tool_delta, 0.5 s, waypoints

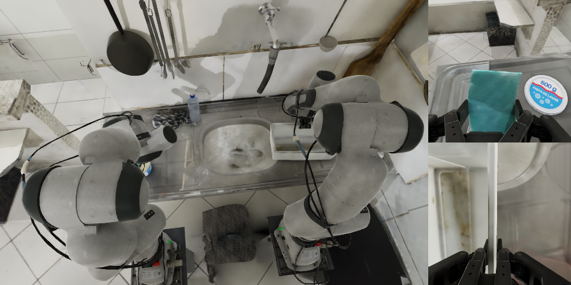R 417 1035 637, 3 100 -2, 1 2 100, 15. L -420 996 441, -70 71 4, 6 1 100, 74. Camera 1135, -2 88 47, 100 2 0

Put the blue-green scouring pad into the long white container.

R499499481500500501529 L477502523500500500460
